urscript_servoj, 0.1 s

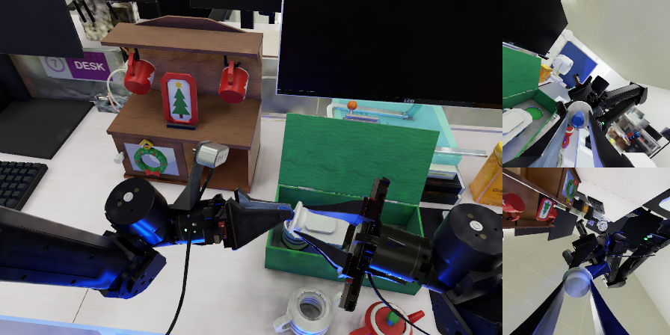R joints 24 73 26 47 -50 155, 252 -48 228, 28 96 1, -87 26 -41, 32. L joints -32 97 34 82 50 -53, 258 -12 233, 12 -97 20, -79 3 61, 31. Camera -17 -6 607, 68 8 -72, 12 -99 0
servoj([0.4162, 1.2672, 0.4565, 0.8192, -0.8765, 2.7110]) # right
rq_move(162) # right
servoj([-0.5571, 1.7010, 0.5865, 1.4314, 0.8735, -0.9266]) # left
rq_move(166) # left

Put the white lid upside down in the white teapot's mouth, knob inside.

rq_move(195) # right
servoj([-0.5563, 1.7010, 0.5848, 1.4344, 0.8780, -0.9281]) # left
rq_move(163) # left
